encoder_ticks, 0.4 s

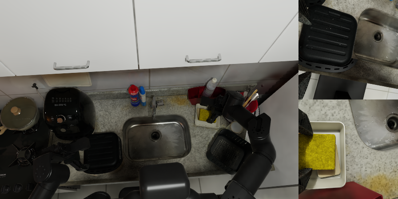R joints -88 -47 122 -66 -40 17 47, 513 -365 53, 4 17 -98, 97 -24 0, 65. L joints 47 61 48 -146 1 48 -85, 263 341 241, 9 -33 -94, -96 -27 0, 90. Camera 40 38 1377, 42 -2 -91, -6 -100 0
1052,1509,3434,1295,1597,2238,2581,65,2577,2737,2599,385,2063,2597,1083,90

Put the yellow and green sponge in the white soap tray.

1068,1522,3431,1319,1596,2223,2577,53,2577,2737,2599,385,2063,2597,1083,90
